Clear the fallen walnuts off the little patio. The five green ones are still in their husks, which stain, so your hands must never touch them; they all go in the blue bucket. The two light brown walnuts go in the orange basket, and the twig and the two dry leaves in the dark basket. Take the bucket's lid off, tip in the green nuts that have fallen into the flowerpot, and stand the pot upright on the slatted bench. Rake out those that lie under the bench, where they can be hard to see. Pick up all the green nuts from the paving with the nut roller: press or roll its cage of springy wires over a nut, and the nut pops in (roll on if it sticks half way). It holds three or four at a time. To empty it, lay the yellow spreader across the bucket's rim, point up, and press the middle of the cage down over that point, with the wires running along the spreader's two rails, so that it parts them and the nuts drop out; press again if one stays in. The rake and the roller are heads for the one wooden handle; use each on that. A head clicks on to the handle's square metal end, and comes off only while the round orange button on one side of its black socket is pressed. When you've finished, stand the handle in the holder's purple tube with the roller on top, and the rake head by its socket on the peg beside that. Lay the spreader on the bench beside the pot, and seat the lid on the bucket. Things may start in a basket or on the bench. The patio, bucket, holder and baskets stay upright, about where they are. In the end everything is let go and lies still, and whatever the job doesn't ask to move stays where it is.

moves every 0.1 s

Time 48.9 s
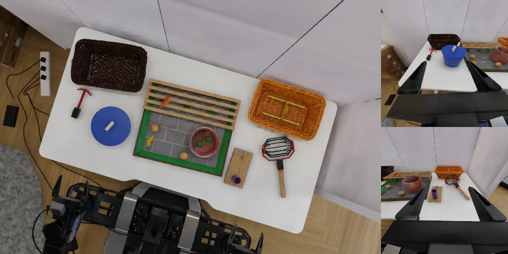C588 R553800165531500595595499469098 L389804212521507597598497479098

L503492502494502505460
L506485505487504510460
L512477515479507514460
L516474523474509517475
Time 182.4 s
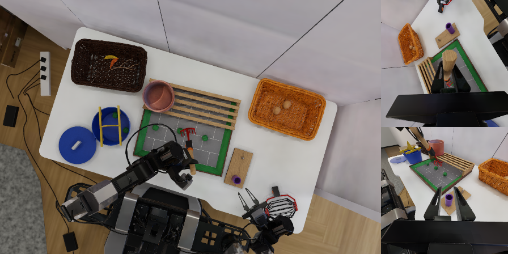C588 R548813198448522583585503553033 L504797227573567489446546430019

R490489480491507504517 L494476537474472497490
R488481475491509503509 L492484536473472498490
R489481474491510502500 L493488535472473497490
R487478474490511504500 L491495536471474496490
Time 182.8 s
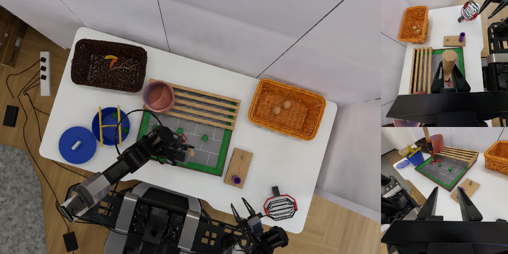C588 R542808188455531584589518541046 L501789240579560493482512402019

R485476475489511505500 L491499538471474496490
R481472487490507507500 L488502538471474496490
R478469499492504509500 L487504537470475495490
R473468512497497509500 L485504536469476495490
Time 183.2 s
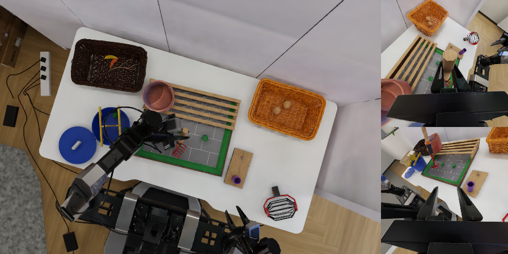C588 R535799184459539583589538526046 L496788254585552499518468407019

R470468521499493510500 L483503537469477494490
R467467536500489514500 L481502536469478494490
R465465547501486517500 L479504536468478494490
R464470553501490518500 L478504535467479493490
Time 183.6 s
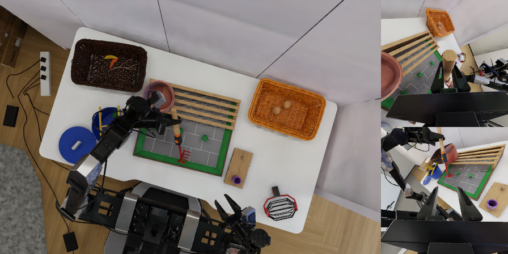C588 R523785199443528577575556535046 L489786268590544504538428441019

R464474555502494518500 L477504534467479492490
R460480554504501517500 L474504534467480492490
R459486555505508516500 L473503532467481491490
R456493549506512515500 L471503532467481491490
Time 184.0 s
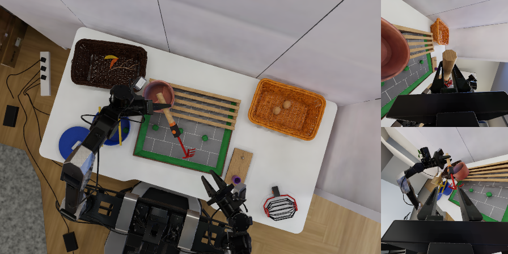C588 R510776221446508584562570534046 L479785280593536511536407494019

R457500545505516514500 L470504530467482490490
R457505540505519512500 L472504526470485491490
R457506538505521511500 L474505522474488492490
R455508539505523511500 L482504516482492494490
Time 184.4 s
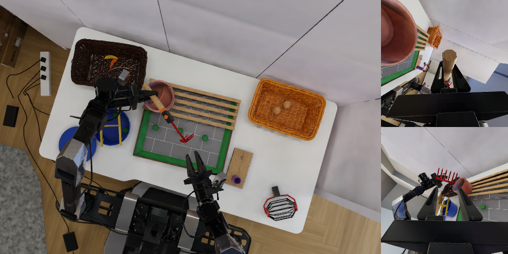C588 R498776238476493597558579520046 L468785289594529517521410538019

R454508542506524512500 L488505511488495496490
R453508542506525512500 L495505505493498498490
R455508543506525512500 L499505502
R459506538507522511500 L500505500
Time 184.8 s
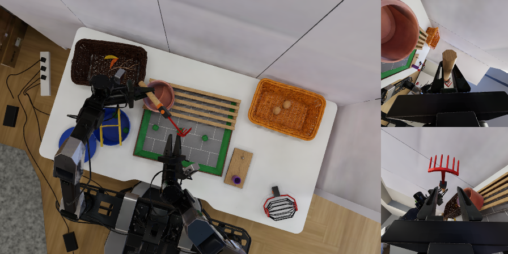C588 R483778254515484598549587507046 L466785291594528518517412545019

R464506534506520510500 L501505500
R473505527504516508500 L501504500
R479502521503512506500 L501504500
R489500511502507504500 L501503500
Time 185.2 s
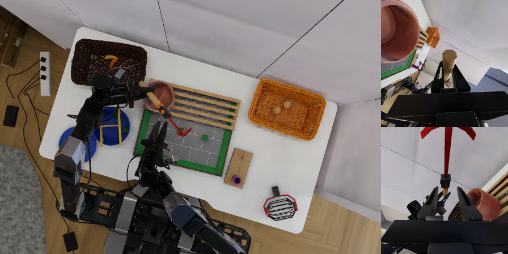C588 R473780264537482591542591501046 L466786291594528517517413546019

R495499504502502502500 L501503500
hold
R501498500
R501498500
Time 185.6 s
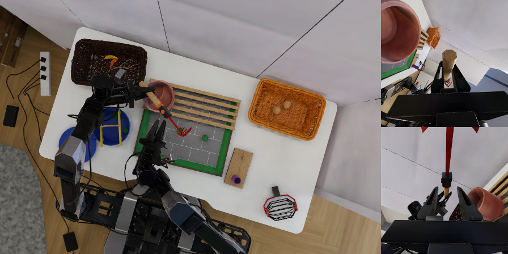C588 R473780264538481591541591502046 L466786292594528517517413546019

R501498500
hold
R503497509502502500500
R506495518503504501500
R509497522503504501500
R511500523502503500500
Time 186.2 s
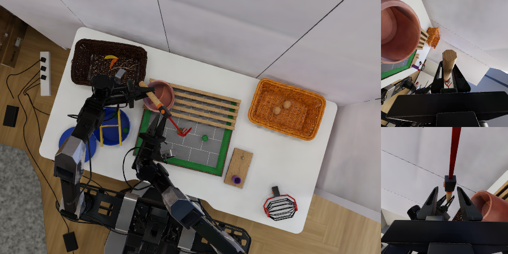C588 R474777270541478589540591504046 L466786292594528517517413546019

R509499519
R508498516
R506499509
R504500504
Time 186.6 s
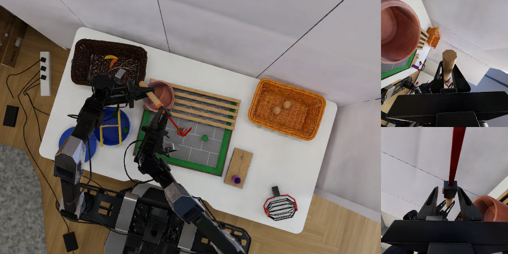C588 R476777274542478588541591504046 L466786292594528517517413546019

R501501502
R501501502
R501502502
R501502501
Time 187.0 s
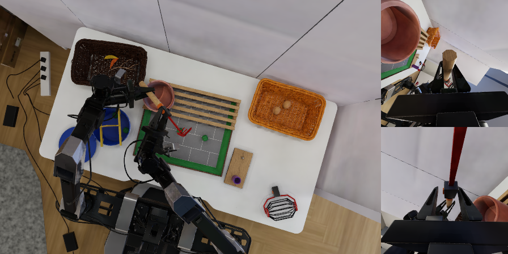C588 R476776274542477588541591504046 L466786292594528517517413546019

R501502501500500500460
R501501501500500500460
R501500501500500500469
R500499500500500500477
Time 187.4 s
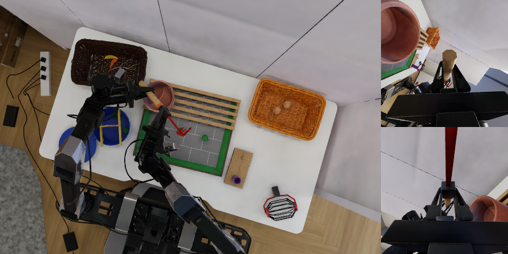C588 R476777275542478588541591504025 L466786292595528517517413546019

R500499500500500500477
R500499500500500500477
R500499500498499499490
R500499500496498498490
R501499498497498498490
R502497496498498499490
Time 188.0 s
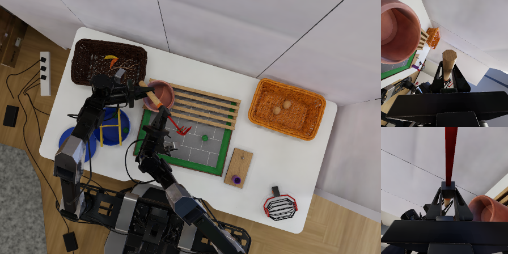C588 R476778275539480590543590501025 L466787292594528517517413546019

R503497495499500499490
R504496494500503499490
R505496494501502500490
R505496493501500502490
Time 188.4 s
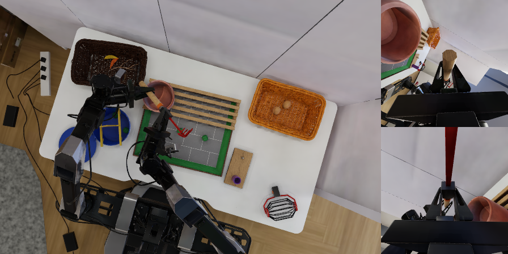C588 R478777273540480589543590501025 L466787292594528517517413546019

R503497495
R502497497
R501498498
R500498499
